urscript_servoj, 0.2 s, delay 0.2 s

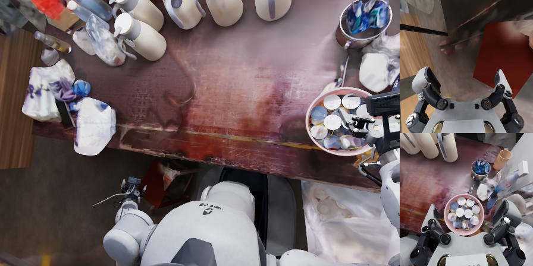R joints -70 -18 103 -122 -12 13 76, 456 -346 337, 81 20 -54, 26 -97 3, 126. L joints 156 -82 -128 -96 106 -13 2, 10 615 -102, 51 46 -73, -15 -79 -60, 126. Camera 329 -162 954, 1 36 -93, 12 -93 -36
servoj([-1.2283, -0.3199, 1.8051, -2.1353, -0.2179, 0.2270, 1.3237]) # right
rq_move(0) # right
servoj([2.7224, -1.4324, -2.2404, -1.6770, 1.8464, -0.2245, 0.0318]) # left
rq_move(0) # left

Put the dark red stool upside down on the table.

servoj([2.7382, -1.4606, -2.1718, -1.5990, 1.9547, -0.1800, 0.1440]) # left
